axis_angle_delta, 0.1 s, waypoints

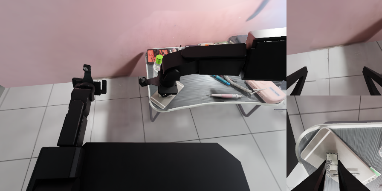R 503 -59 27, 1 1 -100, 100 3 1, 20. L 602 285 -20, 82 12 -56, 3 -98 -17, 100. Base. Camera 218 25 503, 50 1 -87, 0 -100 -1

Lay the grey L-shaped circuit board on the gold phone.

right position: -0.1 0.3 -0.5; rotation: 0.06 0.76 0.64 0.5; gripper: 1.4
left position: 0.0 0.0 0.0; gripper: 9.9
base: 0.0 0.0 0.0
